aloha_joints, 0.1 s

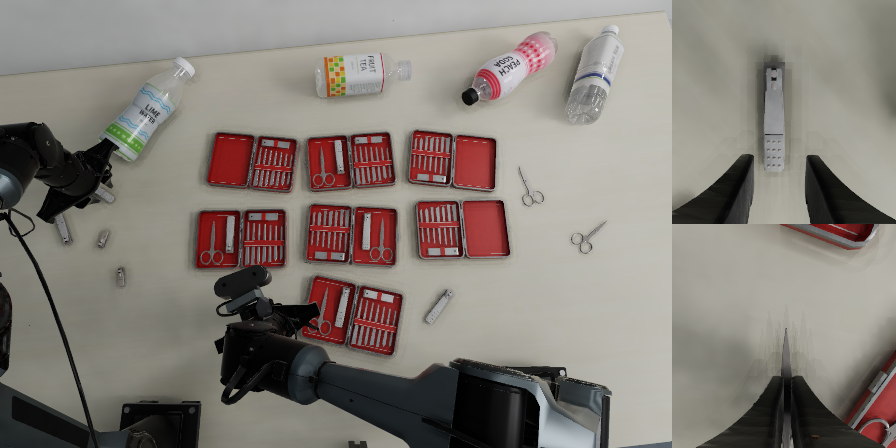R joints 73 127 -89 -11 53 64, 168 108 29, 19 2 -98, 26 -97 3, 5. L joints 17 124 -86 9 50 -45, 427 415 42, 11 15 -98, 77 -64 -1, 28. Camera 156 -4 702, 24 -1 -97, -9 -100 -1
[0.291, 2.163, -1.503, 0.164, 0.879, -0.789, 0.28, 1.266, 2.215, -1.560, -0.194, 0.933, 1.113, 0.05]

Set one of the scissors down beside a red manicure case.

[0.296, 2.162, -1.513, 0.161, 0.890, -0.787, 0.28, 1.267, 2.203, -1.555, -0.193, 0.919, 1.122, 0.00]
